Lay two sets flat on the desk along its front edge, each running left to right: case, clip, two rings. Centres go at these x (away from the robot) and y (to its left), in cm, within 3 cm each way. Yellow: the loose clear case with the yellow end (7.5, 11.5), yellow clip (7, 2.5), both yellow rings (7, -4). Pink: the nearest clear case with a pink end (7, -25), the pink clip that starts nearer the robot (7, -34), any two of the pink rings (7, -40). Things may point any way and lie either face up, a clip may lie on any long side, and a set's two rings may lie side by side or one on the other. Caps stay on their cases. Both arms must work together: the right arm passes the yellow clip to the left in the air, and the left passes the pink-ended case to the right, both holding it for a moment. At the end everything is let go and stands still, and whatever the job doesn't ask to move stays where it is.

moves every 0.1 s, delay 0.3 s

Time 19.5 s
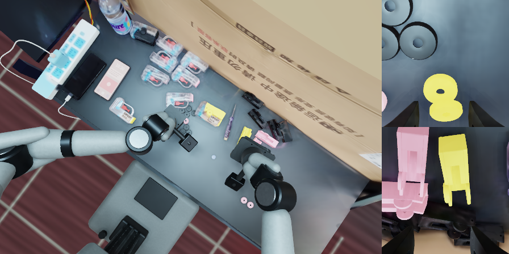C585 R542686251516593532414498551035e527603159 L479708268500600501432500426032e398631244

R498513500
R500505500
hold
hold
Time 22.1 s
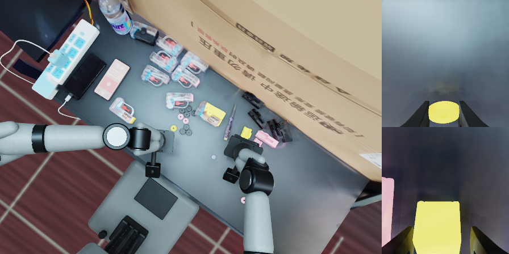C585 R540706254516592535408501539035e522615167 L471707254500600500400500510018e387620246

hold
hold
hold
hold
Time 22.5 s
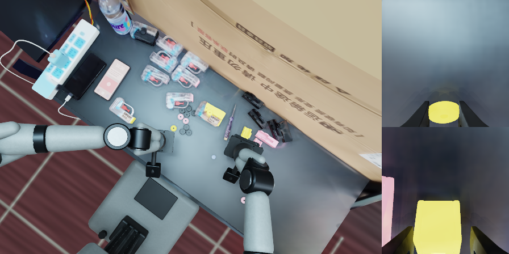C585 R540706255516592535408501539035e522615167 L471708254500600500400500510018e387621246

hold
L500500500500500500514
L500500500500500500514
L500492500500500500512
L500485501
L508471509500499501500
L515460520501496501500
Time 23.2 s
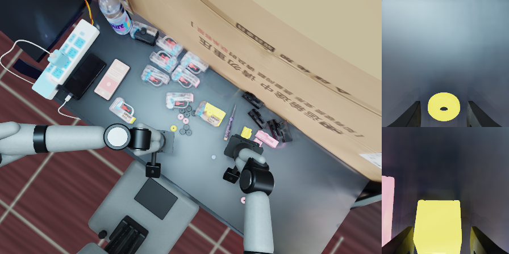C585 R540706255516592535408501539035e522615167 L471708254500600500401500510030e388620246

L525459528501495500500
L529466529501495500500
L520490518500497500500
L512507509
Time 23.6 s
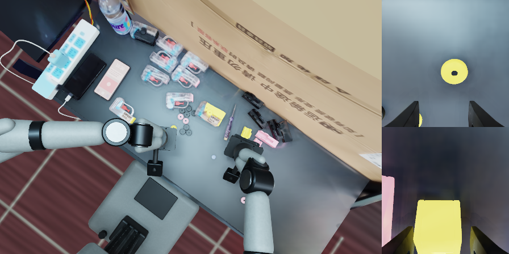C585 R540706255516592535408501539035e522615167 L475698258500600500400500508032e389617247

L504514503
L501512502
L503504501
L502500501
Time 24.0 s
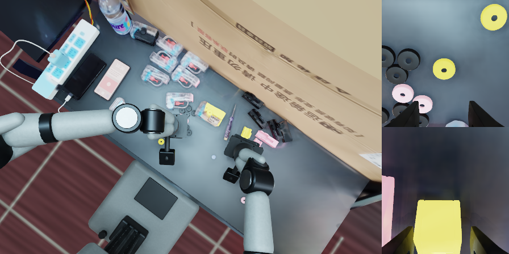C585 R540706255516592535408501539035e522615167 L482695265499600500400499505032e396617248

L502498501
L501498502
L501498502
L501498502
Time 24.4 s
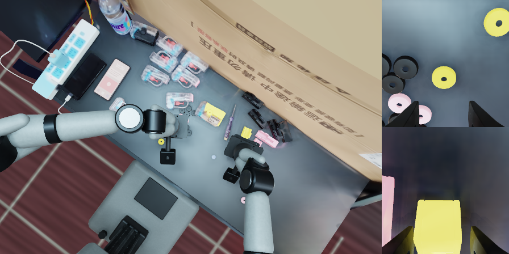C585 R540706255516592535408501539035e522615167 L482697265499600500400499505032e396619248

L501498502
L501499501
L500499501
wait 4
L499511500500499500500
L498522500
L497527499
L498524497
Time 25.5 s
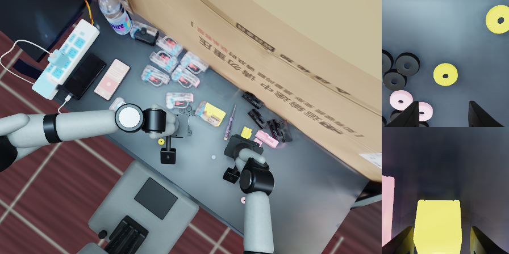C585 R540706255516592535408501539035e522615167 L482697265500600501400500504032e397620248

L500516497
L501512497
L501506498
L500503497
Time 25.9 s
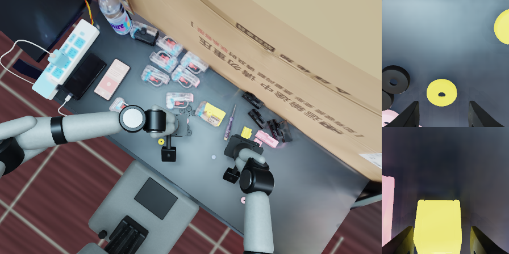C585 R540706255516592535408501539035e522615167 L482706266500600501400500503032e398623247

L500501498
L500501498
L500501498
L500501498
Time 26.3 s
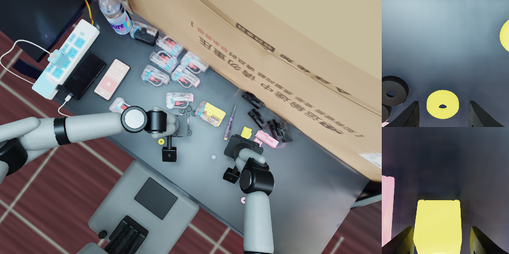C585 R540706255516592535408501539035e522615167 L482708266500600501400500503032e398625246

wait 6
L500501499500500500491
L500501499500500500491
L500501499500500500482
L500500499500500500485
L499493500500500500488
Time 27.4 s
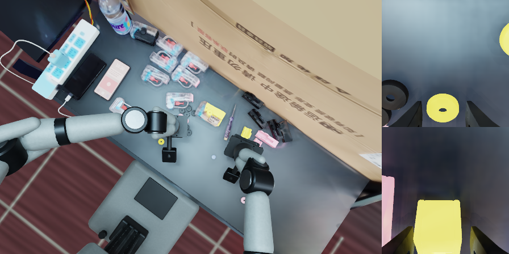C585 R540706255516592535408501539035e522615167 L482708266500600501400500503028e398625246

L499487499500500500492
L486486494500502501492
L472488491500503501492
L469500493500502502490
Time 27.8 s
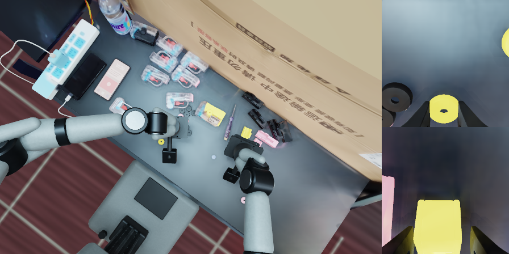C585 R540706255516592535408501539035e522615167 L482707264501600500400501505018e397624246

L473509496500502502490
L486511498
L495511499
L498508500
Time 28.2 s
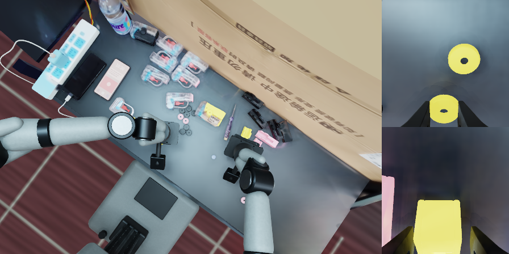C585 R540706255516592535408501539035e522615167 L474704260500600500400500510018e391620247

L499503500
hold
hold
hold
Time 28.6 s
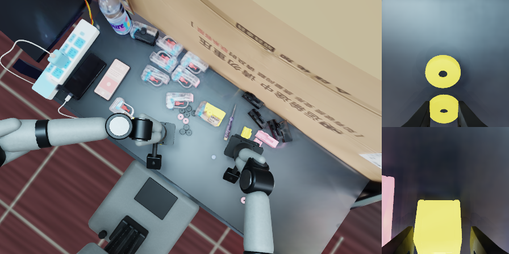C585 R540706255516592535408501539035e522615167 L472707260499600500401499510018e389621246

R500500500500500500491 L500500500500499500531
R500500500500500500491 L500500500500499500531
R500500500500500500482 L499493500500499500523
R500500500500500500483 L499487500500499500505
R500495499500500500485 L503474502496489501500
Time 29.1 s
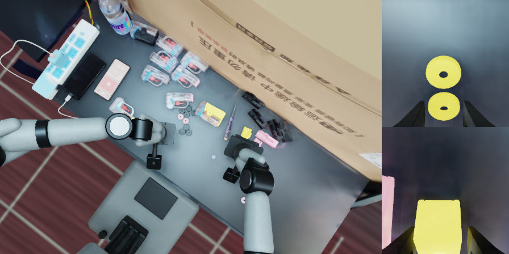C585 R540706255516592535408501539032e522615167 L472707260499600500401499510024e389621246

R500490500500500500491 L505464507492479502500
R499478500500500500491 L511462510489471502500
R502468499500501499491 L513466512488466503500
R494463500507505501490 L513471507486465504500
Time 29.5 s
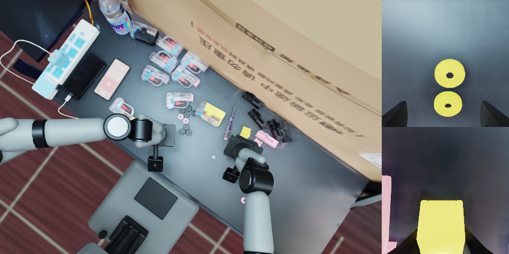C585 R539706255515592536408500539023e522615167 L473704258499600497400500506047e389619247

R484465500512509503490 L515472504485466503500
R473478498517513506490 L515471506486466503500
R467489497521517508490 L515471507485466503500
R460498494522518510490 L516471505485466502500e514489504
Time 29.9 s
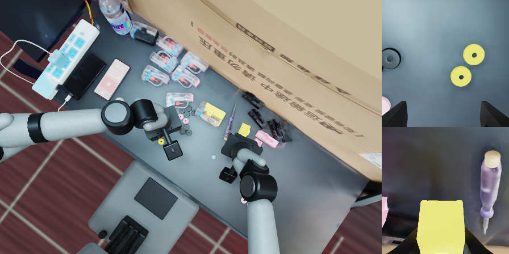C585 R536695257514590540409496541023e525610162 L477691262502598480408493461047e390617248

R458501494521517510490 L516470506485465502500e515488504
R459498497522517510490 L516470509488467502500
R458496499523517510490 L516471507488469502500
R455498498522517510490 L514477504489473502500
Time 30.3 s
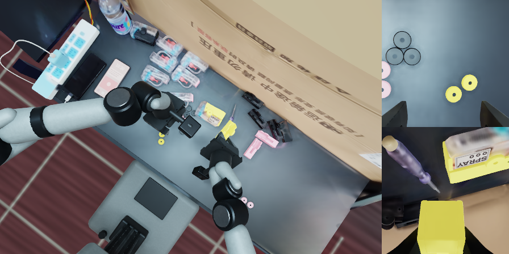C585 R519686258517573566424467556023e529613147 L483679264515591461444475421047e396616249

R453498500522516510490 L513481503490477501500
R453495502522514510490 L513491498492482500500
R458496503520513510490 L512499495493485500500
R470500501513511508490 L509507491494492501500
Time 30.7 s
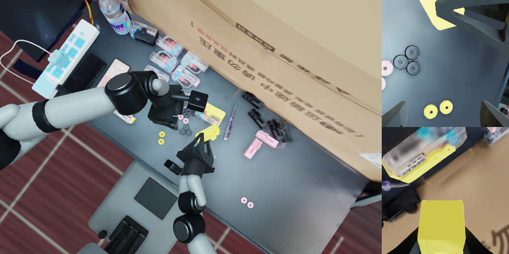C585 R507684258527553580441443557023e526626143 L488670267528586457478462410047e401615250

R476501501509507506490 L507508492497498500500e505503499
R489500501505504502490 L503504497
R497500500
L500497501
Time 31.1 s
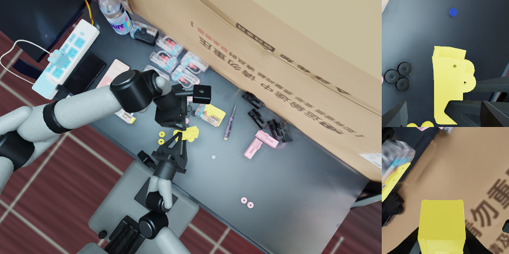C585 R489681259538532587461420546023e514645147 L493669266537582456497454411047e405620249

L500498501
L500498501
R501502499 L500498501
hold
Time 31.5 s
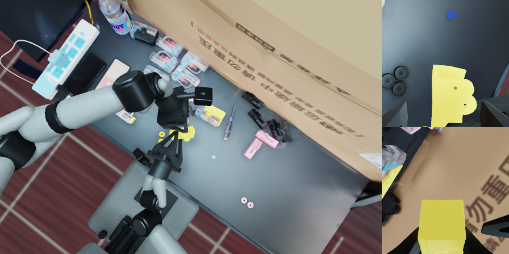C585 R487681260539529587463418544023e511648148 L494670265537582456497453412047e406620249

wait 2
L504506496501500499500
L509513490
L511518486
L512518485
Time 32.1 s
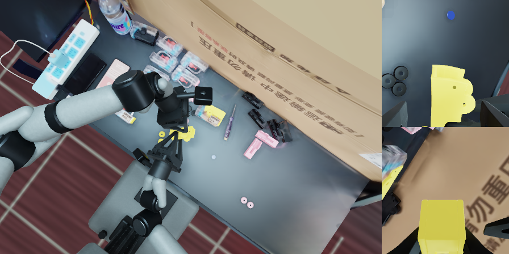C585 R487681260539530587463418544023e511648148 L494670265537582456497454411047e406621249

L508514490
L505511494
L502506497
L501503499
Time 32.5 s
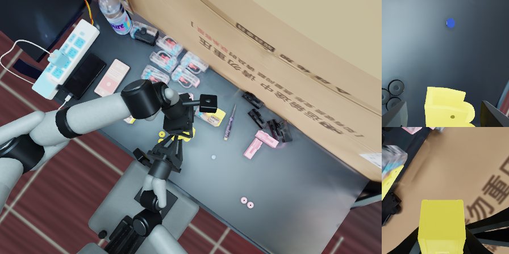C585 R487681260539530587463418545023e511648148 L497675261538582456496454411047e408625247

hold
hold
hold
hold
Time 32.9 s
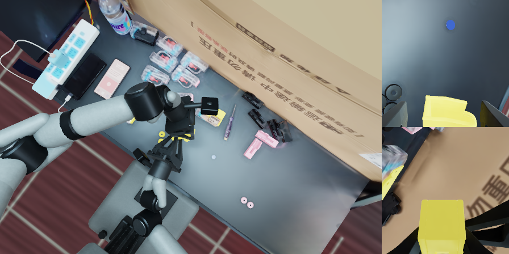C585 R487681260539530587463418545023e511648148 L498677260538582456496454411047e408626247

hold
hold
hold
hold
L501500500500500499494
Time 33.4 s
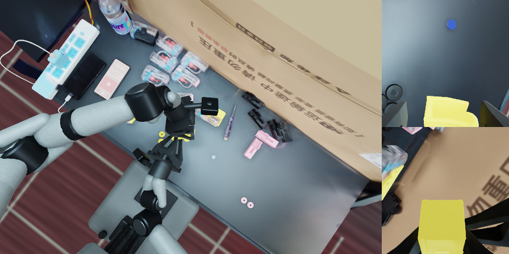C585 R487681260539530587463418545023e511648148 L498678260538582456497454411047e409627247

L502500500500500499494
L501500500500500500489
L501498501501500500489
L500498501501500500489
L500499501500499500489
L500499501500499500489
